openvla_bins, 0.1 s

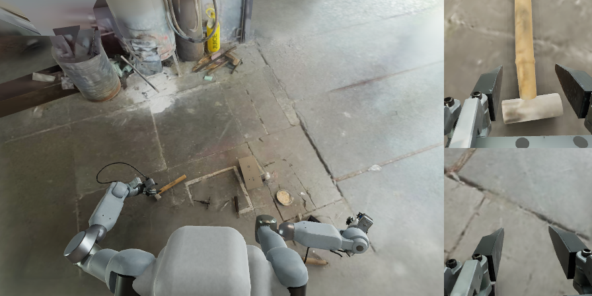R 701 381 1168, 54 2 84, 70 55 -46, 47. L -398 249 1416, 47 9 88, 55 74 -37, 52. Camera 1462, -1 -44 -90

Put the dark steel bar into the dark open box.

126 118 130 135 126 118 116 128 128 128 128 128 128 132
